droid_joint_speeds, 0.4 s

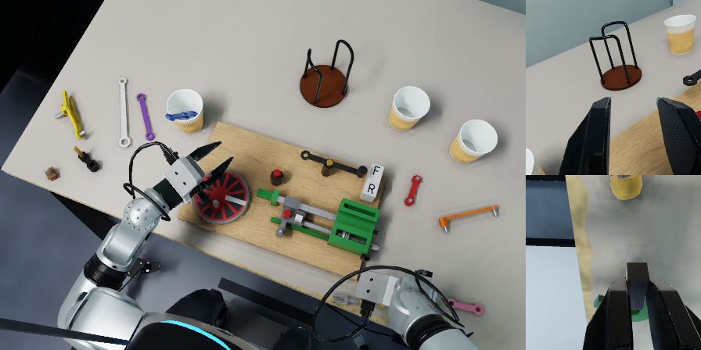R joints -106 -79 131 -22 20 39 44, 232 -261 45, 5 -23 -97, 99 10 2, 10. L joints 1 28 4 -35 -12 23 -18, 314 147 159, 92 -38 -9, -39 -88 -25, 29. Camera 61 -52 944, 30 14 -94, 43 -90 0

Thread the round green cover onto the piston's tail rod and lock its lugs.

[-0.11, -0.47, -0.26, 0.00, 0.62, -0.57, 0.16, 1.00, 0.00, 0.00, 0.00, 0.00, 0.00, 0.00, 0.00, 0.63]
